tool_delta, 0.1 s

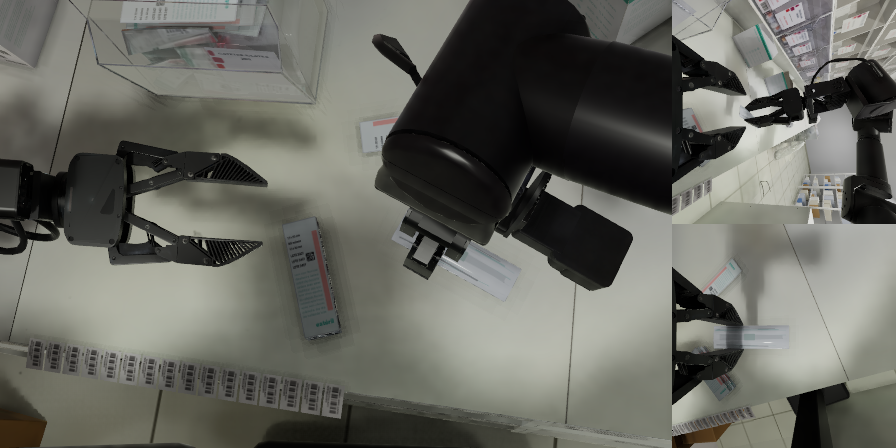R -34 772 186, -17 99 1, -49 -8 -87, 36. L -189 687 196, 97 23 -6, -11 21 -97, 49. Camera 856, -16 95 25, 99 17 0

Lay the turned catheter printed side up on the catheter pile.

R487507487492483495495 L501494492504522479501
